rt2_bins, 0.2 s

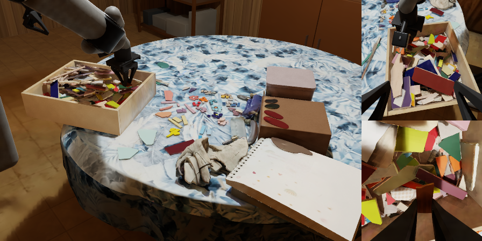R 477 122 81, 7 2 -100, 99 13 7, 19. L 354 324 251, 26 -75 -61, -95 -32 -1, 89. Camera -146 -783 605, 59 61 -53, 72 -70 1

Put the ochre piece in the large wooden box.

0 128 131 122 130 127 127 255 128 128 128 128 128 128 2
